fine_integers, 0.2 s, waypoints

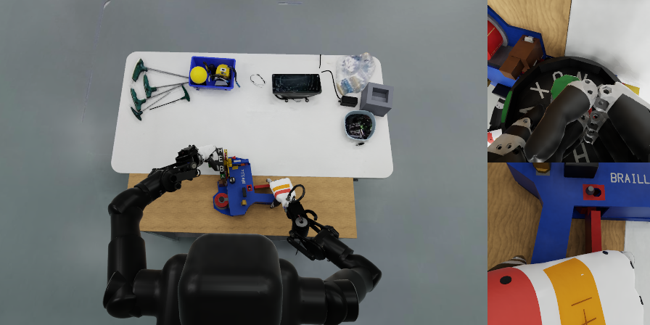R 346 -124 29, -1 52 -85, 98 16 9, 92, tips -41 99 188, -34 205 195, -46 125 145, -65 132 133, -87 137 128. L 453 79 71, -17 -67 -72, 93 13 -34, 48, tips 35 98 196, 38 178 208, 41 119 149, 61 124 139, 84 127 136. Camera 79 -25 1306, 29 1 -96, 4 -100 0
34561,-12414,2918,-17449,-20978,-5798,9172,-4073,9933,18848,-3415,20522,19463,-4646,12545,14472,-6497,13155,13273,-8721,13668,12812,45270,7898,7059,16217,21228,-9913,4777,3516,9752,19616,3790,17831,20779,4120,11892,14913,6133,12396,13917,8429,12678,13632

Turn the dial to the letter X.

34367,-12936,2490,-17603,-20905,-5563,9600,-4074,9950,18849,-3423,20507,19473,-4646,12545,14474,-6497,13155,13273,-8727,13669,12824,45261,7877,7087,16142,21250,-9931,5404,3519,9775,19617,3793,17808,20781,4111,11896,14893,6132,12396,13917,8429,12678,13631
